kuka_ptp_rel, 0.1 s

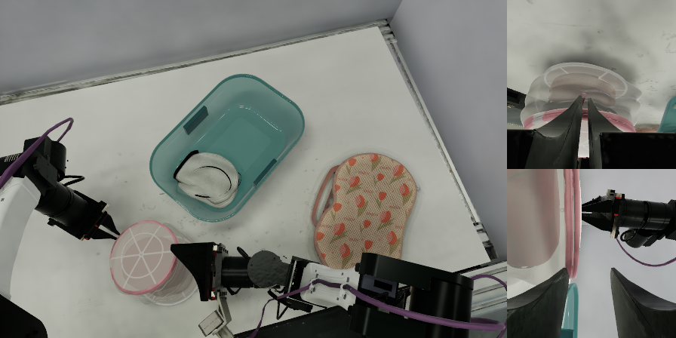R joints 61 111 36 70 -15 -90, 233 119 131, 26 96 -9, 4 9 100, 40. L joints -1 117 91 -77 7 -47, 310 262 83, -21 -11 -97, 74 -67 -9, 9. Camera 141 -3 792, 32 -8 -94, -25 -97 0

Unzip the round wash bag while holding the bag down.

R: PTP_REL {A1 -0.13, A2 0.03, A3 0.04, A4 -0.04, A5 -0.33, A6 0.02}
R: GRIP(40.0)
L: GRIP(0.0)
